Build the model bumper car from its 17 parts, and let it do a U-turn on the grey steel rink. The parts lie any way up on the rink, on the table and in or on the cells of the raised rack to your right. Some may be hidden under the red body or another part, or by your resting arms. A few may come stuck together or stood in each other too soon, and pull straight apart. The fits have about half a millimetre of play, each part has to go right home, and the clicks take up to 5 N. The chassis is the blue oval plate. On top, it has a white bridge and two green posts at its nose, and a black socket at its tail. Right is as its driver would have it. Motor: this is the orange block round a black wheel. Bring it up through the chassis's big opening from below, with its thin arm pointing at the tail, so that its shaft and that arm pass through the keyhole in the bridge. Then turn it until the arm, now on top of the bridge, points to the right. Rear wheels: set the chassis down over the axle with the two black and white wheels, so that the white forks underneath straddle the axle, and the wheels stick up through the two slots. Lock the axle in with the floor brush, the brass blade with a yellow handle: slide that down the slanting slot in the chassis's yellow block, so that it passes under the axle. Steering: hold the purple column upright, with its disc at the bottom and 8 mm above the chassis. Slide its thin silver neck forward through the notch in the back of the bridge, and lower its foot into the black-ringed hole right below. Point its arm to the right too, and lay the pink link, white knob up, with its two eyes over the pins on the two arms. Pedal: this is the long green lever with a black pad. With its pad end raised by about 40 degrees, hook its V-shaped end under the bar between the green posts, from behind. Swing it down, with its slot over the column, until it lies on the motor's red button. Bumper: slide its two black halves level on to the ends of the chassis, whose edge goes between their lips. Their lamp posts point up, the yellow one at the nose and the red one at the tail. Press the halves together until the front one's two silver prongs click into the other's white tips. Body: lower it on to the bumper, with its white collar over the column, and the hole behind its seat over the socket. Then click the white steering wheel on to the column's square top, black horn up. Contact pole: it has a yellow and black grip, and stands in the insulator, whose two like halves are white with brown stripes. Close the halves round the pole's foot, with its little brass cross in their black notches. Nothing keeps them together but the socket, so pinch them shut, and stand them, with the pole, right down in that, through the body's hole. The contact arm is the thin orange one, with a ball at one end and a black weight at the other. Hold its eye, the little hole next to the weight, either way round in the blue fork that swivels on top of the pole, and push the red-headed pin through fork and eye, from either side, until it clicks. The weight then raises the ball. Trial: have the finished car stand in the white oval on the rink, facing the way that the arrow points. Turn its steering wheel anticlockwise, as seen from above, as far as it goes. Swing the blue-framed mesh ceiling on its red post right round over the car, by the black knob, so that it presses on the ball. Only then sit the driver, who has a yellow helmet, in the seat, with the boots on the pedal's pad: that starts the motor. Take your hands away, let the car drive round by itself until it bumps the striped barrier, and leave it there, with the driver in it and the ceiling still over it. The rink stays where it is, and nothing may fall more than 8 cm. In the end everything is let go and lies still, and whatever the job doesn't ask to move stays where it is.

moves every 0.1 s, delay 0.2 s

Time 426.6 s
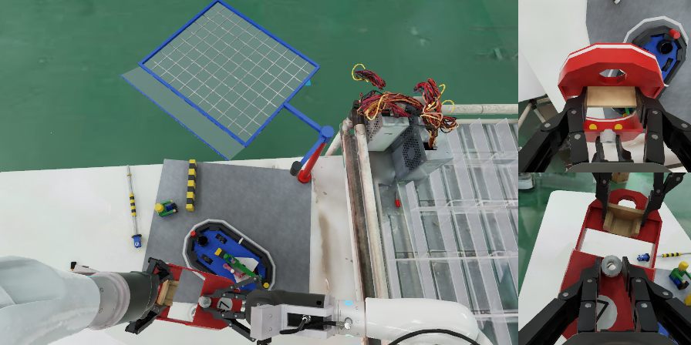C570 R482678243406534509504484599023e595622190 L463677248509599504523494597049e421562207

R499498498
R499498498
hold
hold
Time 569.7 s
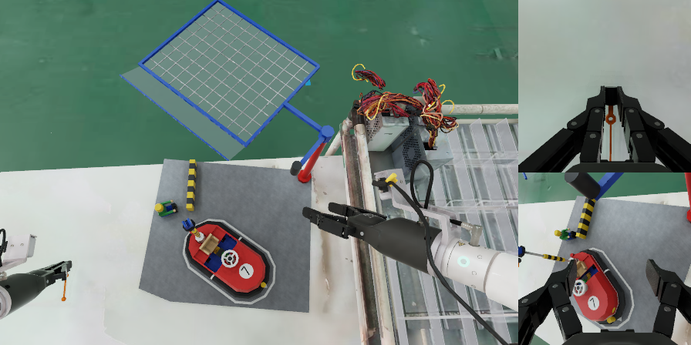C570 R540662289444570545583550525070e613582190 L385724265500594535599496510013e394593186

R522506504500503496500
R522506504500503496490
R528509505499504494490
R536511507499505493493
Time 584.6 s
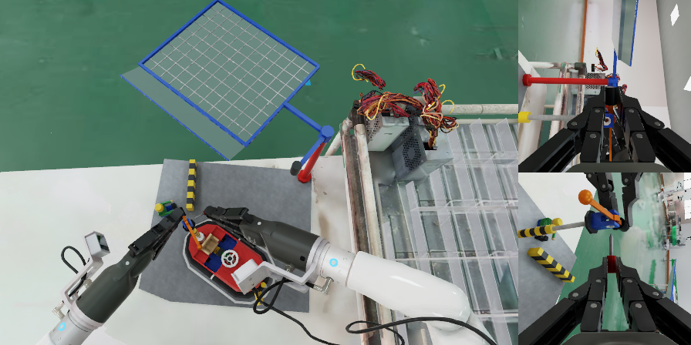C570 R482669288417538541478410538009e588618197 L469667288562499578497400501012e409636165

hold
R499500500500499499492 L500501500
R499500499 L500502500
R497499499 L500503500501500500490
R496499498 L500503500e509502510
R497499499 L501502500
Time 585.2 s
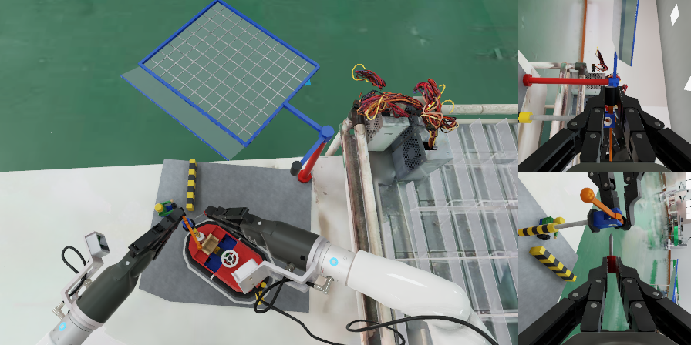C570 R483669288417538540477410538009e588618197 L468668288562498578497400500012e410636166

R498499499
hold
hold
hold
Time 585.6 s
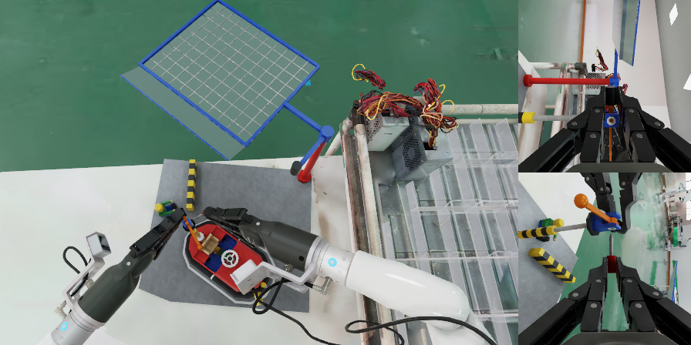C570 R482669288417538540477410538009e587618197 L469668288562498578497400500012e411636167

hold
R498500499500499500492
R497499499
R495497498500498501492
R495495498
R494495498
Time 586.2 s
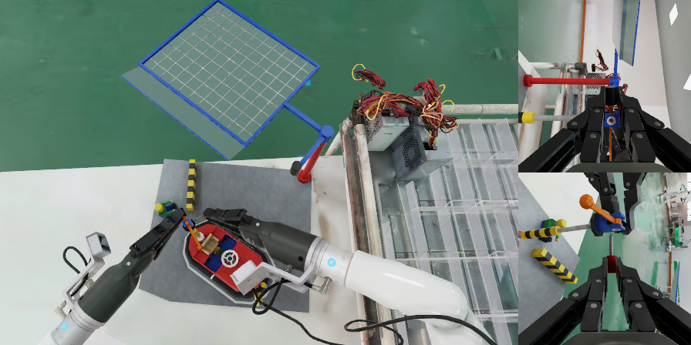C570 R482670288417539539476410537009e587618197 L469668288562498578497400500012e411636167

R494495498
R494497497
R496500497
R497500498
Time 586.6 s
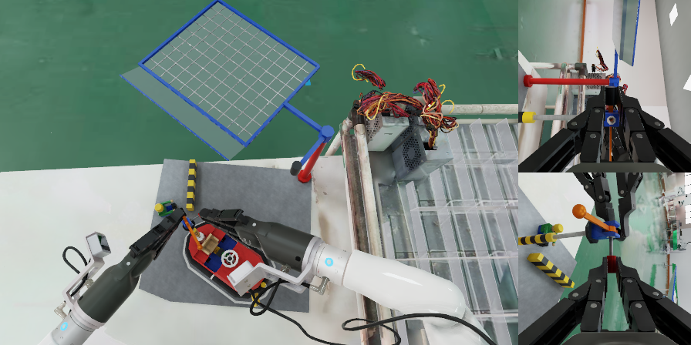C570 R479668287416538538477410537009e586618197 L469668288562498578497400500012e411636167

R496500497
R496500497
R495500496
R498500499
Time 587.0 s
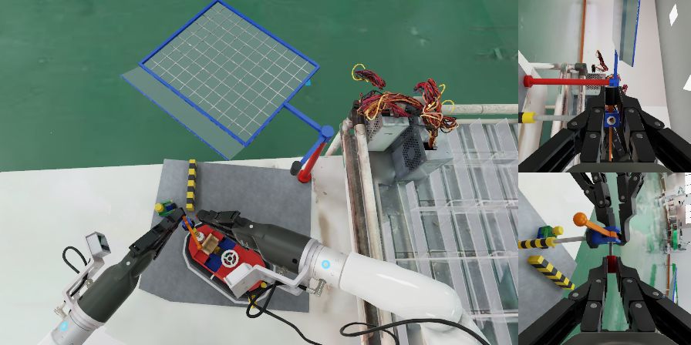C570 R478669286416538538476410537009e587618197 L468668288562498578497400500012e411636167

hold
hold
hold
R499500500
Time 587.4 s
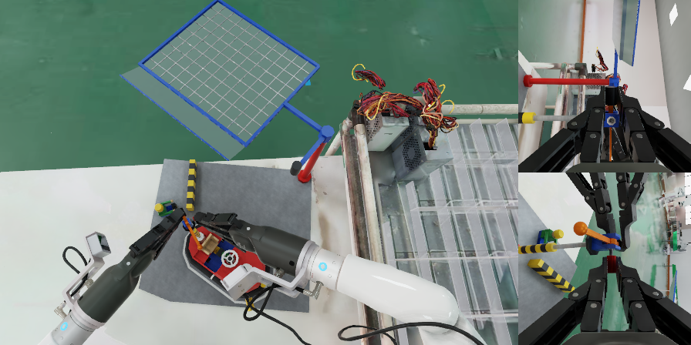C570 R477669285416538538477410537009e587619197 L469668288562498578497400500012e411636167

R497500498
R496500497
R495500497 L501500500
R496500497 L502500501
R496500497 L502500501
R497500498
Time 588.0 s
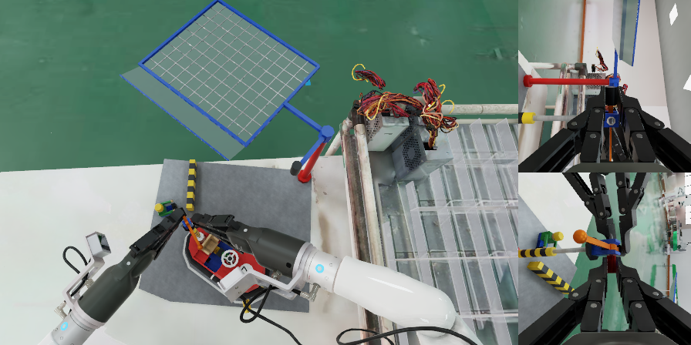C570 R476669285416538539477410537009e587619196 L469668288562498578497400500012e411636167

R497500497
R497500497
R497500497
R497500497
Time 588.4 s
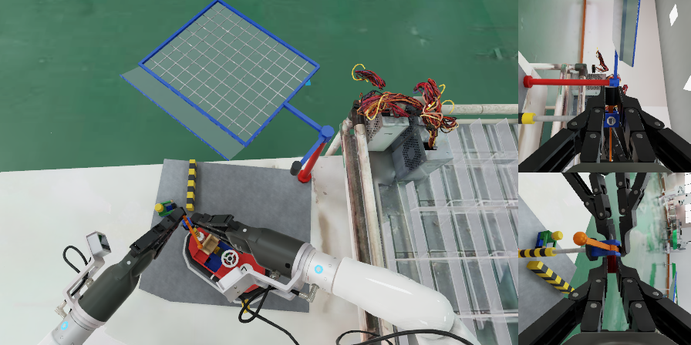C570 R476669285416538539477410537009e587619196 L469668289562498579497400500012e411636167

R497500497
R497500497
R497500497
R497500497
R497500497
R497500497
R497500497
R497500497
R498500499500500500514 L500501499500501500514
R499500501500500500513 L499501499500500500510
R506496498500500500510 L494501493500500500508
R514493496 L483503490
R512495498 L483503493
R512497498 L483501495
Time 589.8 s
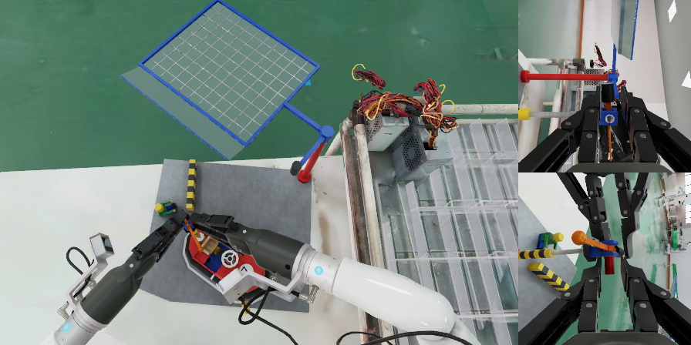C570 R477667283416538539477410537020e589619196 L470668285564497577497400499021e411637166

R510495496 L484499495
R512496497 L483501495
R510497497 L484501496
R509497498 L485500497
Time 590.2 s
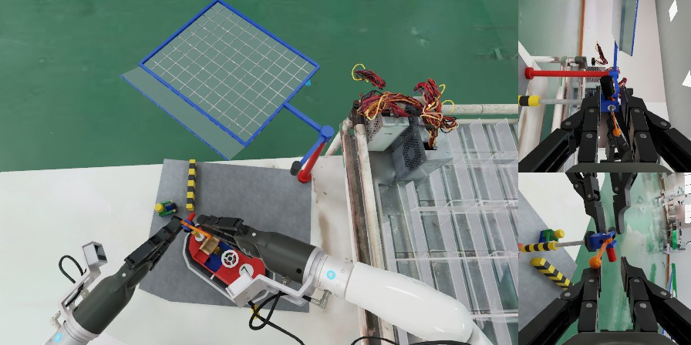C570 R481666282416538539476410537020e593618194 L467669282564498577497400499021e409636164

R508497498 L485500498
R508496498 L485500498
R508496498 L485500497
R505498499 L487501499
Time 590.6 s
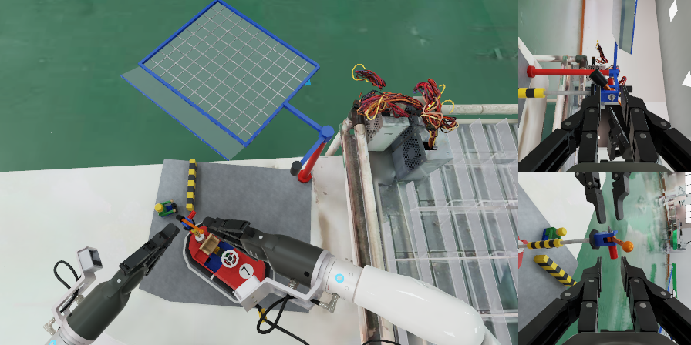C570 R483665281416538539476410537020e595617193 L465668279564497577497400499021e408636162

R503498500 L489500502
R501498501 L490500504
R502498502 L490500504
R502498502 L489501504
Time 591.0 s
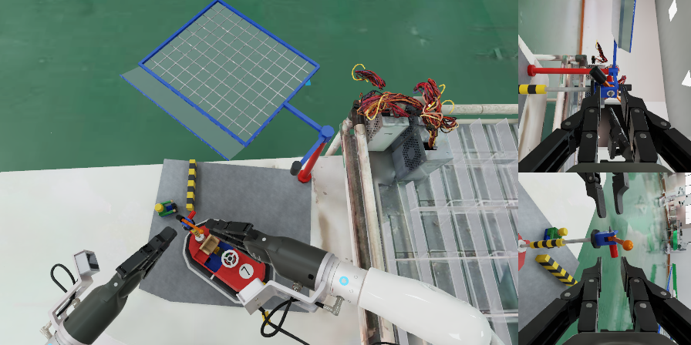C570 R484665280416538539476410537020e597617192 L465668278564497577497400499021e407636161

R502498502 L490500504
R502498502 L489501504
R502498502 L490501504
R501499502 L490501504
L490500504
L490500504
L490501504
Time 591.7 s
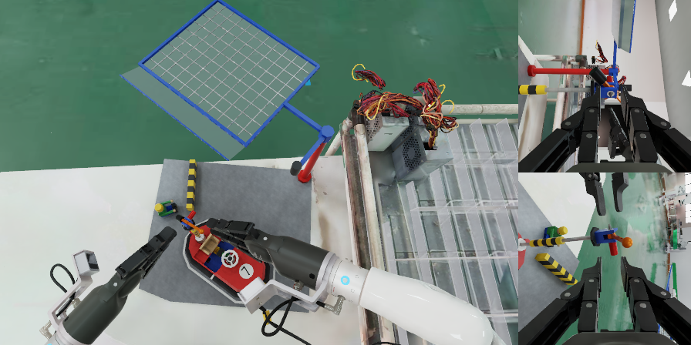C570 R485665281416538539476410537020e597617192 L465668278564497577497400499021e407636160

L490501504
L478495504499492495500
L465489504499487489500
L461494503498485486500
L464496505497485485500
L470500504496486485505
